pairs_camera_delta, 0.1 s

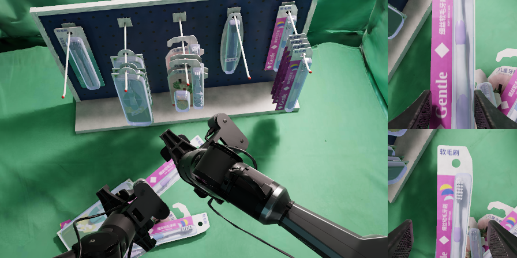R -16 69 763, -24 5 97, 65 75 12, 68. L -113 148 791, 14 -24 96, 63 77 10, 39. Camera 908, -2 -49 -87

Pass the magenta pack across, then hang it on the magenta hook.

R: position x=+1 y=-2 z=+6 rotation rx=+0.2 ry=+0.4 rz=+0.4 grip=+1 | L: position x=+9 y=-7 z=-4 rotation rx=+3.1 ry=-0.4 rz=-0.4 grip=-11
